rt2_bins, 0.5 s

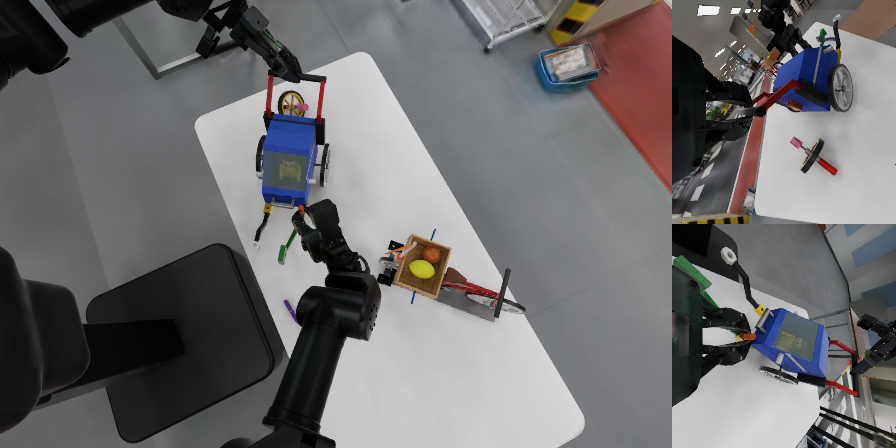R 468 80 94, -11 77 -62, 99 3 -13, 14. L 587 355 218, 46 -67 -59, 48 74 -47, 16. Camera 449 -166 899, 10 22 -97, 91 -42 0

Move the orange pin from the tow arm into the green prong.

0 129 127 127 127 128 128 190 128 128 128 128 128 128 255
